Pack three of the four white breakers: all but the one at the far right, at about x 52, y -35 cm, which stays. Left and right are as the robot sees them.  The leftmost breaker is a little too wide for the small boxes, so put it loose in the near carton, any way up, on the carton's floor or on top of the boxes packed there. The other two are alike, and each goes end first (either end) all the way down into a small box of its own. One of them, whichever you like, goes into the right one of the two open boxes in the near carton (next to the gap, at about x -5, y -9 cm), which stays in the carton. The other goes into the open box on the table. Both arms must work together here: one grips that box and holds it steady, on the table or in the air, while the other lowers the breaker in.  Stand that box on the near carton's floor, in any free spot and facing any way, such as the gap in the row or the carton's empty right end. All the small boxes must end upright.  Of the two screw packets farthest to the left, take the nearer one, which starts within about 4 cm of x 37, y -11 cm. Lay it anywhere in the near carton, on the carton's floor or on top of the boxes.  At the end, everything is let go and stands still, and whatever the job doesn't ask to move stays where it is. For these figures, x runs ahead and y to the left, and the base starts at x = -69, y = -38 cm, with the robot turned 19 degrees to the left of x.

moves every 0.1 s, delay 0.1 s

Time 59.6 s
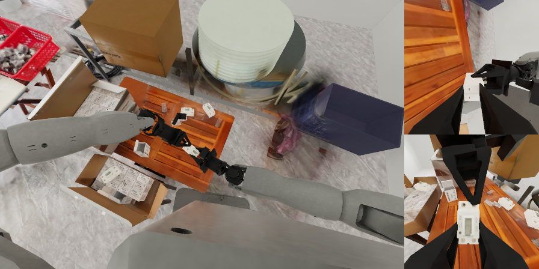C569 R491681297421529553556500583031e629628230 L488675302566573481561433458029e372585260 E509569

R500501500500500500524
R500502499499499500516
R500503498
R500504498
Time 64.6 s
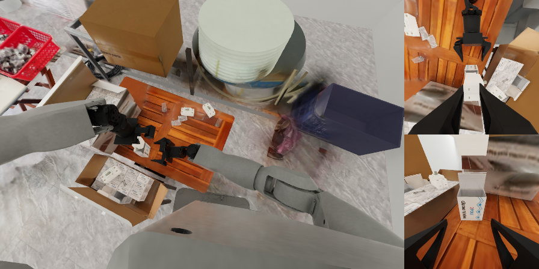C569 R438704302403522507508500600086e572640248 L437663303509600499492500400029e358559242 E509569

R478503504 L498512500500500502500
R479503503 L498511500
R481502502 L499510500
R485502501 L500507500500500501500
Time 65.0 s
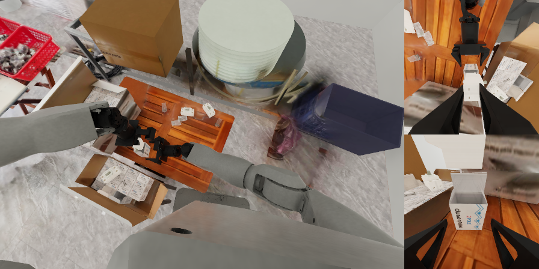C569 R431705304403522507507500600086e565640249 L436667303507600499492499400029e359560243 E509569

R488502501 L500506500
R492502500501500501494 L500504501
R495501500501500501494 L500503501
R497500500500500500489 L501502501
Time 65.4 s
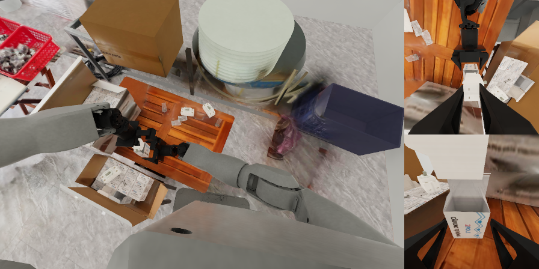C569 R428706304402521507507499600080e560640249 L436668303507600499492499400029e359560243 E509569

R499501500500500500489 L501502500
R499500501500500500489 L501502500
R499500501500500500489 L501502501
R499500501500500500489 L501502501
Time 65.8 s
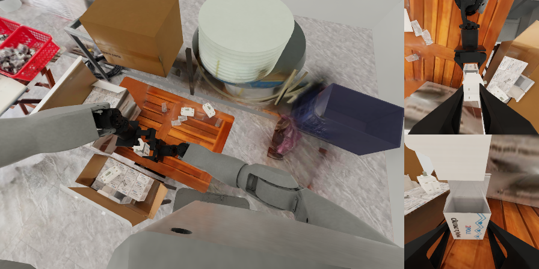C569 R428706304402521507507499600065e560640249 L436668303507600499492499400029e359560243 E509569

R499500501500500500489 L501502501
R499500501500500500489 L501502500
R499500501500500500494 L501502500
R499500500500500500494
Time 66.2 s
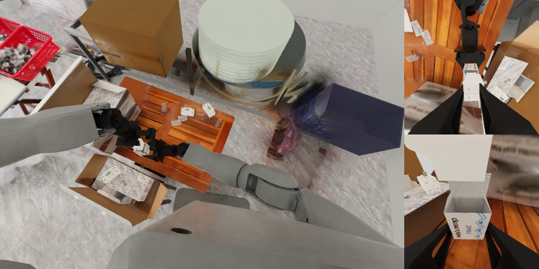C569 R428706304402521507507500600058e560640249 L436668303507600499492499400029e359560243 E509569

R500501500500500500494
R500501500500500500505
hold
L499502501
L499503501
L497506501
L496508502
R501502501 L494511502
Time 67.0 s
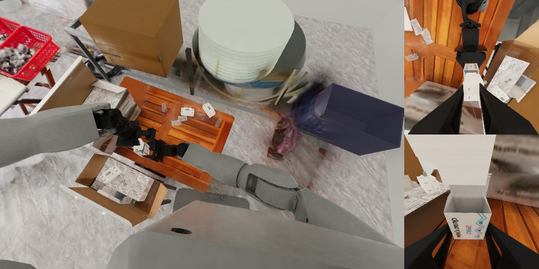C569 R428706304402521507507500600058e560640249 L435669303506600499493499400029e359561244 E509569

L495512502
L495515502
L495516502
L496515502
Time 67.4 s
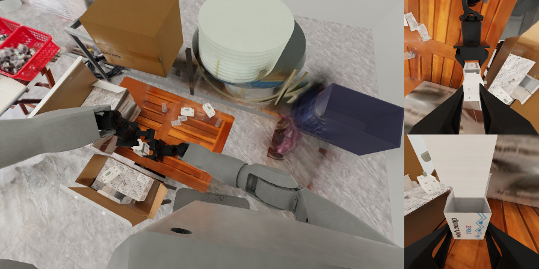C569 R428706304402521507507500600058e560640249 L432673304506600499493500400029e359562244 E509569

L497513501
L499511501
L501509500
L503507500
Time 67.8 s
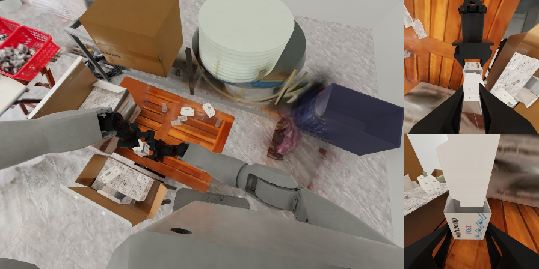C569 R428706304402521507507500600058e560640249 L431678305505600499493500400029e360564246 E509569

L505505500
L505503500
L505502500
L505502500
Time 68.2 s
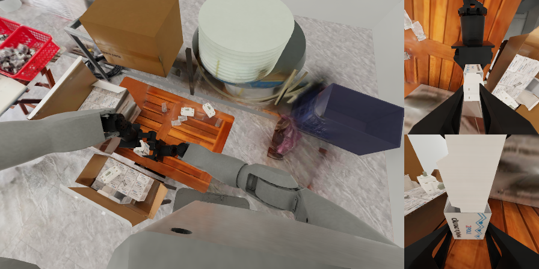C569 R428706304402521507507500600058e560640249 L433679305506600499492500400029e361565247 E509569

L505502500
L503503501500499498500
L502503501500500497500
L501504500499500495500
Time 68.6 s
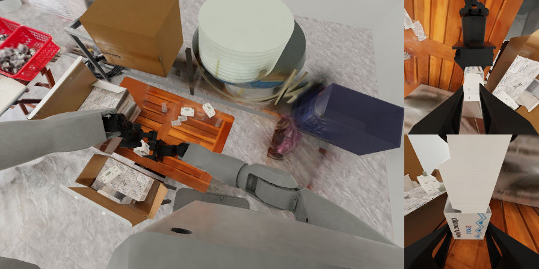C569 R428706304402521507507500600058e560640249 L433680306506600500493500400029e361565247 E509569

L499504500499500495500
L498505500499500494500
L496506500499500493500
L495508500499500494500
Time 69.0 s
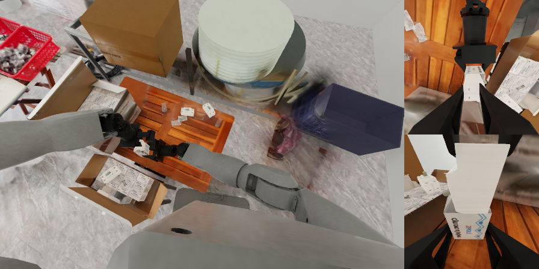C569 R428706304402521507507500600058e560640249 L432682306513599499493500400029e360565246 E509569

L496510500500500495500
L496512499500499496500
L496514499499499496500
L496516500
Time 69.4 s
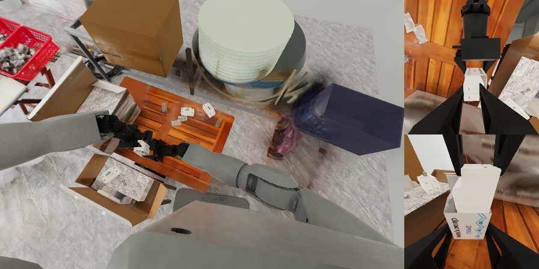C569 R428706304402521507507500600058e560640249 L430685306520598498493500400029e360565246 E509569

L498516501e502512500
L500515501e502512500
L499517497
L497518494
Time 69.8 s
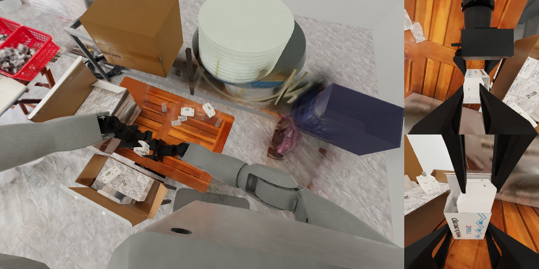C569 R428706304402521508508500600058e560640249 L431689307521598499493500400029e361567247 E509569

L498513496
L500505501
L500502504
L500501503
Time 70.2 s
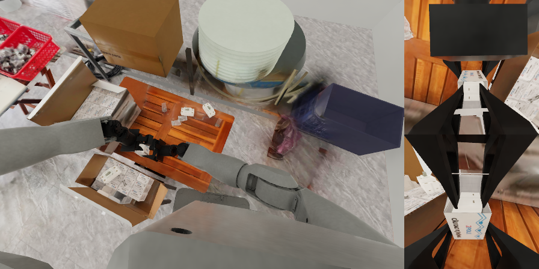C569 R428706304402521507507500600058e560640249 L430694305521598497493498400029e362569247 E509569

L500501502
L499500502
L500500502
L500500502
L499500502
L500500502
hold
hold
hold
L500500502
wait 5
L499501500500500499514
L500501500500500499514
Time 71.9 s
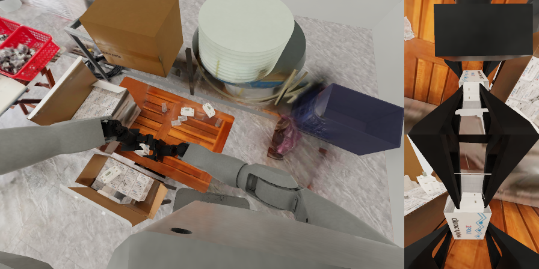C569 R428706304402521507507500600058e560640249 L430694305521598497493498400030e362570247 E509569

L500501500500500500511
hold
hold
hold
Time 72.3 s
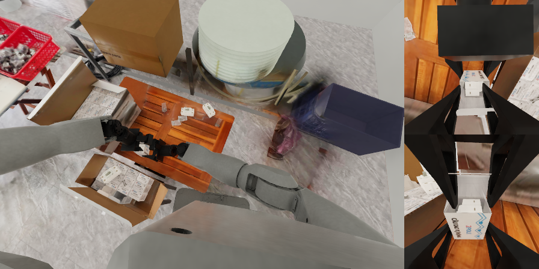C569 R428706304402521507507500600058e560640249 L430693306521598497493499400041e362570247 E509569

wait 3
R500501500500500500529 L499501500
R500501500500500500529 L500500500
R500501500500500500520 L500499500
hold
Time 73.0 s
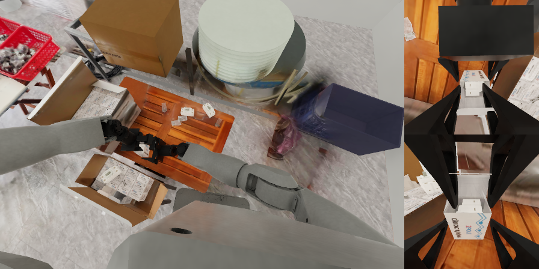C569 R428706304402521507507500600084e560640249 L430693306521598497493499400041e362570247 E509569

R502501499 L500498500
R505500499 L500498500
R512497499 L499498499
R520497499 L499499498
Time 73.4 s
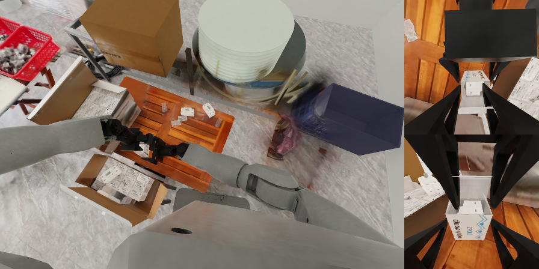C569 R428704303402520506507500600086e563640249 L431692306521598498493499400041e362569247 E509569

R529497503 L498500497500500500537
R535497506500501497500 L498501497500500500537
R541493514500501493500 L497503496499500500524
R545489521500501491500 L497504495499500500506
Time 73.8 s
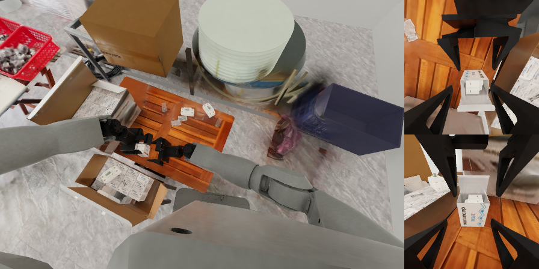C569 R437703302403523506506501600086e573640249 L430692306521598498493499400074e361569247 E509569

R548486531500501488494e543490511 L497507495
R549486538500501486494e539487514 L498509495
R548486544500501483489 L498511495
R546487549500500480489 L498513494
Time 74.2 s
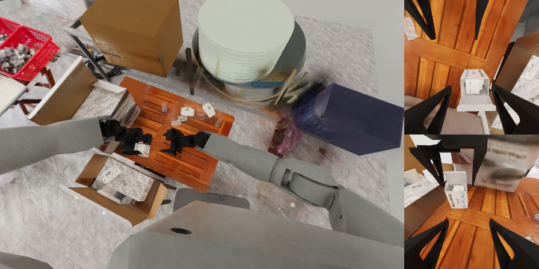C569 R455698314409540507508501600078e588635254 L429693306521598498493500400077e361569247 E509569

R545484556500500478489 L499513495
R545483560500501477489 L501513497
R543481561500501477489e505470536 L501511497
R542482560500500477492e498469536 L500510497
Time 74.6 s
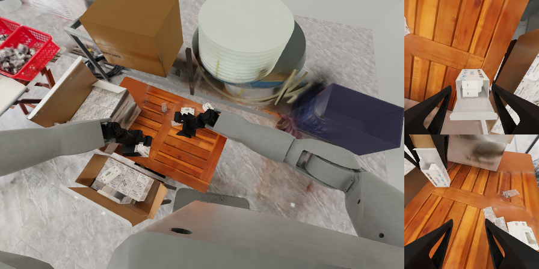C569 R473694333426567506509501600060e595624266 L428697305521598498493499400077e362570247 E509569

R535488553499500479500 L500508497500501500494
R530495547499500481500 L500507498500501500494
R520498540500501485500 L501505498500500499489
R513502534501500488500 L501503498500500499489
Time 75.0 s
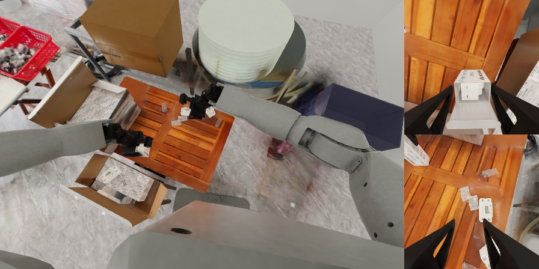C569 R489691354449586504510501600055e592613279 L428699305521598498493500400069e362571248 E509569

R506509524500500491500 L500503497499500500489
R501513518500500493500 L500503497499500500489
R495516508500500496500 L500503498499500500489
R491516502 L500503498499500500489
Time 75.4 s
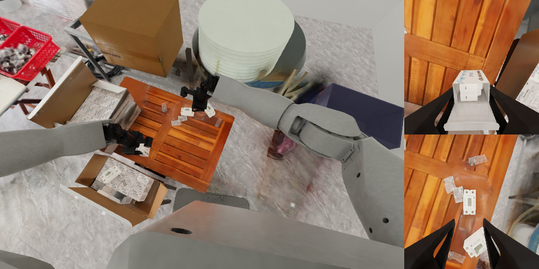C569 R491694361458590505510499599055e585609284 L428699305521598498493500400058e362571248 E509569

R491514500 L500502498500500500494
R493514499 L500503497500500500494
R495510498e490509495 L500503497499500500494
R497507499e493508495 L499503497499500500505
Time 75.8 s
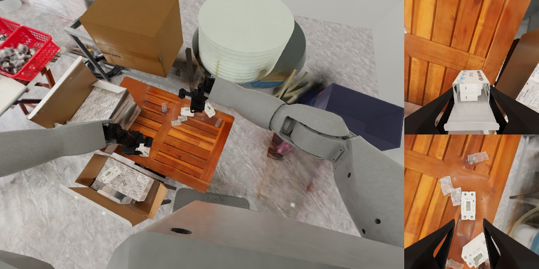C569 R489698362459591505510499600055e580610284 L428699305521598498493500400057e362571248 E509569

R497505497 L500502497
R499503498 L500502498
R499502499 L500503498
R499502499 L500503498
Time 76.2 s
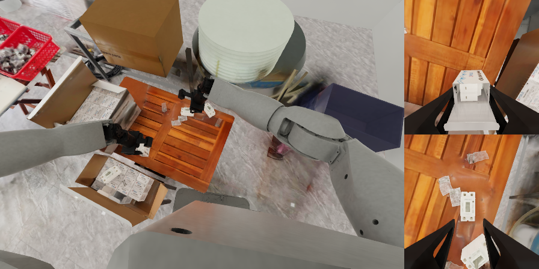C569 R489699362458591505510499600055e578611283 L428699305521598498493500400057e362571247 E509569

R499502498 L500502498
R499502499 L500502498
R499502498 L500503497
R499502498 L500503497
R499502499 L500503498
R499502499 L500502498
R499502499 L500502497
R499502499 L500503497
R499502499 L500503498
R498504498 L500499499
R497505498 L500496501500500499500
R495508498 L499491500
R494510498 L500487497
R492514498 L501480493500501500500
R490517497 L501477491500502500500
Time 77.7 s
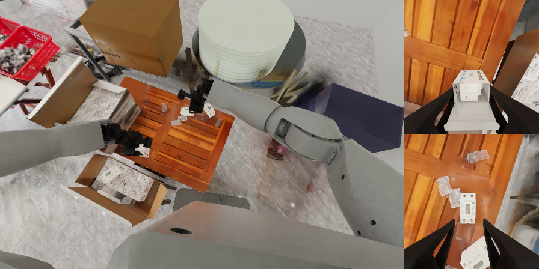C569 R487701362458591505510499600055e576612283 L429696303522597497492499400057e361569246 E509569

R490518497499499500500 L504474480500503500500
R489518497 L504474473500504500500
R490515498 L507474461500506500500
R491513498 L508477454500507500500
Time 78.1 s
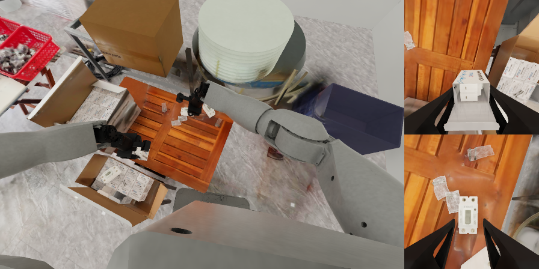C569 R485707362458591504509500600055e569613282 L432685296523597497486500401057e359562241 E509569

R494510498499500500494 L511480442500508500500
R496508499499500500494 L512484434499509500500
R498505499500500500489 L513488433499510500500
R498503499500500500489 L513491438499509500500
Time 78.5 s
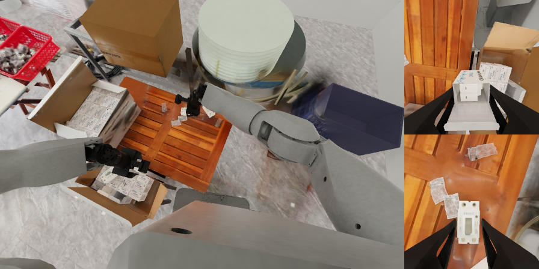C569 R483710362458591503509501600048e565614282 L436677275523597495474501403058e356553232 E509569

R499503498500500500489 L511497447499507500500
R500502499500500500489 L510501453499506499500
R499502499500500500489 L507506465500505500500e500498503
R500502499500500500489 L505510472499504500500e501502506
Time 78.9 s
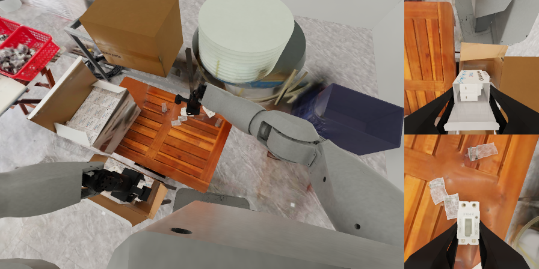C569 R482710362458591503509501600032e564614282 L441676254523597492464501407058e355549229 E509569

R500502499500500500489 L503514479499503500500
R500502499500500500494 L503519477499503500500
R500502499500500500494 L504517484
R501503499500500500494 L502513497
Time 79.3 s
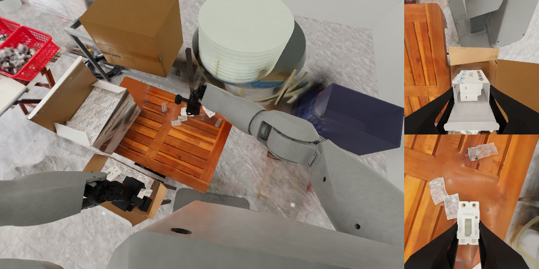C569 R482710362458591503509501600031e564614282 L441680249522597492461501408057e355551229 E509569

R501503499500500500505 L501508501
R500503499 L500505500
R500502499 L500503499
R500502499 L501501499
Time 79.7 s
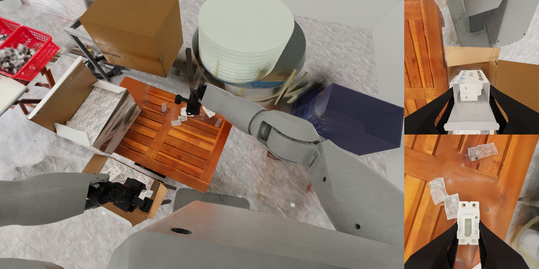C569 R482710362458591503509501600031e565614282 L441683249522597492461501408058e356553231 E509569

R500503499
R499502499
R499502499
R500503499
R500502499
R500502499
R500503499
R500502499
R500502499
R500503499
R499502499
R499500499 L500503501
R500497499 L500504501
R499491499 L500508501
R501486500 L500512501
R503482496500500501500 L500517501
R503478492500500503500 L500521499499500501500
